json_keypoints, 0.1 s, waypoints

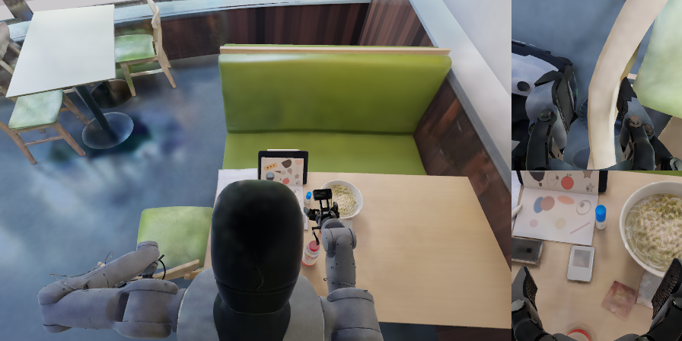R 458 -249 211, 81 11 -58, 14 -99 0, 121. L 190 478 -11, -12 28 -95, 97 25 -4, 41. Camera -103 -23 1275, 57 4 -82, 5 -100 -1
{"right": {"points": [361.3, -262.4, 280.5, 448.5, -179.6, 210.6, 467.7, -318.9, 210.9]}, "left": {"points": [203.6, 443.9, 103.0, 218.9, 485.3, -12.6, 160.3, 470.0, -9.9]}}

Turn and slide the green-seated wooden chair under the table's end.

{"left": {"points": [179.8, 455.1, 99.2, 191.1, 497.1, -16.4, 134.4, 482.5, -12.3]}}
